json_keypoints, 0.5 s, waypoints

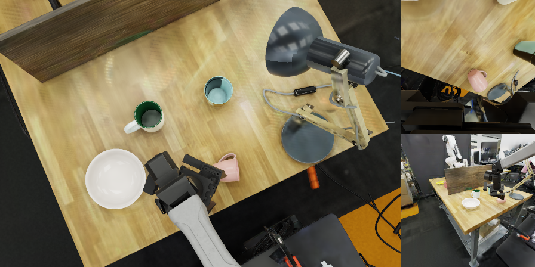R 381 -51 104, 3 -35 -94, 61 -74 29, 74. Camera 388 -4 1135, 13 -7 -99, -48 -88 0
{"arm": {"points": [378.0, -9.2, 216.5, 352.2, -16.0, 90.4, 409.9, -85.2, 117.4]}}

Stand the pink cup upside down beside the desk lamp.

{"arm": {"points": [388.4, 14.4, 206.2, 357.4, -34.4, 91.0, 444.6, -58.7, 116.2]}}
